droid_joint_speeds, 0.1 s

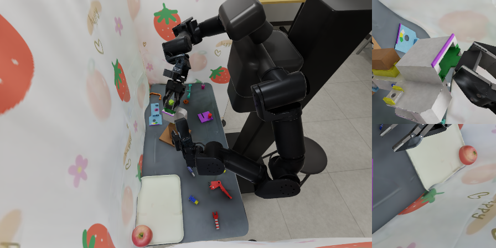R joints -44 -43 55 -133 -90 61 -36, 347 12 293, 39 60 -70, 84 -55 0, 38. L joints 19 35 -3 -131 3 31 -62, 322 122 219, 22 -82 -52, -97 -25 0, 24. Camera 323 575 956, -5 -56 -83, -100 10 0

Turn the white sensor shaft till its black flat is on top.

[0.02, -0.01, 0.02, 0.01, 0.06, -0.02, 0.04, 1.00, 0.00, 0.00, 0.00, 0.00, 0.00, 0.00, 0.00, 0.78]
